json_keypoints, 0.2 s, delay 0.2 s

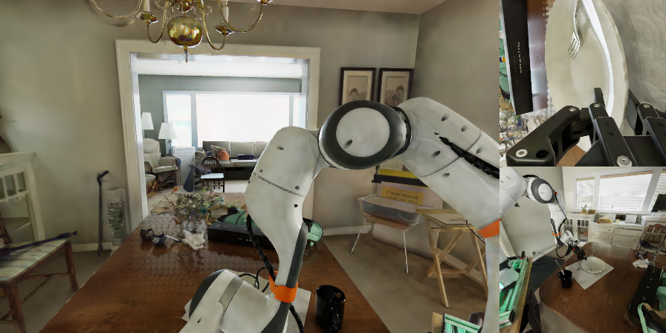R 575 68 35, 38 -78 -50, -22 45 -87, 25. Camera 159 543 592, 60 -78 -18, -79 -61 1
{"arm": {"points": [529.0, 161.7, 95.4, 580.0, 58.4, 55.0, 569.9, 78.6, 15.8]}}

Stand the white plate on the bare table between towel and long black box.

{"arm": {"points": [532.4, 156.5, 93.4, 583.5, 54.4, 49.9, 572.4, 76.1, 10.5]}}
